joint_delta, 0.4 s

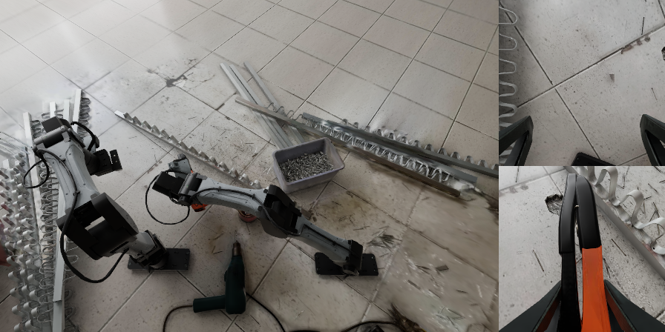R joints 73 150 139 -54 33 40, 260 231 70, 63 18 -76, 39 -91 11, 38. L joints 39 81 78 -74 3 13, 225 480 193, 21 10 -97, 43 -90 0, 98. Camera -154 0 911, 50 2 -87, 3 -100 0

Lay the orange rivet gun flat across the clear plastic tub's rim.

R496464551476513496462 L500500500500500500501
